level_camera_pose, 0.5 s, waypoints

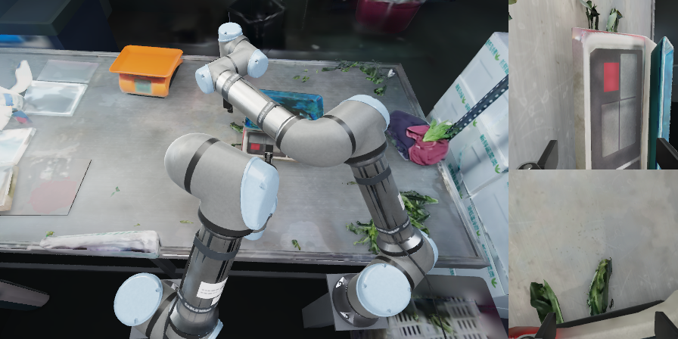R -67 787 824, 0 100 0, 32 0 95, 88. L 71 853 607, 10 48 87, 6 -88 47, 88. Camera 935, 2 84 54, 100 -2 0
R483697456500600500532500595088 L518713402510548587506412547088

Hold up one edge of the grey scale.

R482698456501600500531500595088 L518713402509548587506412547088
